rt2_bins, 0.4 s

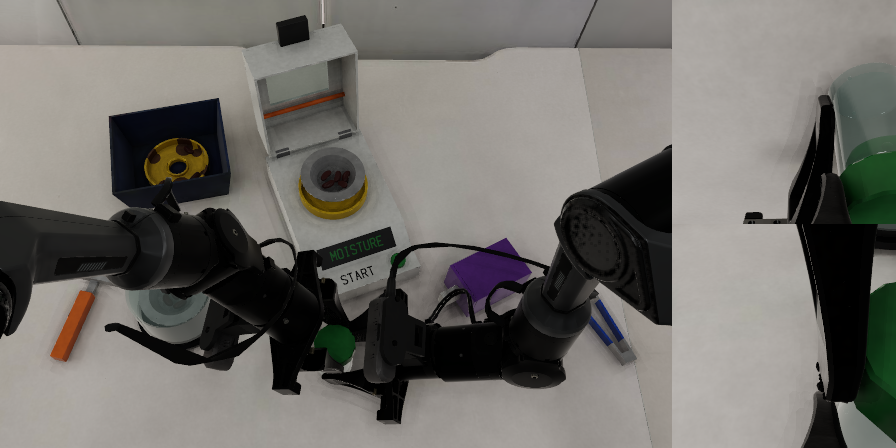R 215 11 17, 8 86 -50, 100 -9 -1, 42. L 216 15 64, -7 -49 -87, 99 -13 -1, 45. Camera 3 7 713, 49 1 -87, 1 -100 0

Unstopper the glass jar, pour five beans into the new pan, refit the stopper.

0 128 128 128 128 128 128 255 127 129 124 131 127 128 243
